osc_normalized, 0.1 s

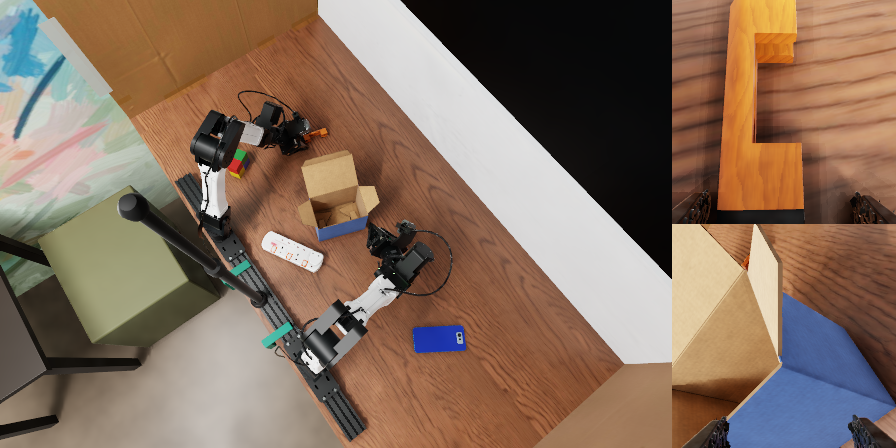R 380 -58 161, 26 87 -41, 52 -49 -70, 45. L 406 380 14, 68 -20 -71, -28 -96 1, 50. Camera 56 -272 1349, 19 24 -95, 81 -59 1

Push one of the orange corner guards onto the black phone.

[-0.004, -0.075, -0.018, -0.038, 0.046, -0.043, -0.14, -0.002, -0.001, 0.000, 0.000, 0.000, 0.000, -0.07]
